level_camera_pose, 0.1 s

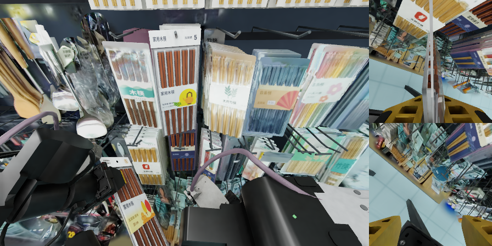R 77 396 144, -8 86 50, 74 -28 61, 55. L -174 344 198, 28 77 57, 81 -51 30, 9. Camera 1365, -1 61 79, 100 1 0
R519599286492586550574472561055 L456586299528577557581449530009

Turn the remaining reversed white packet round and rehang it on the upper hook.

R519601285493588547574473562055 L459579294547569554583444500000
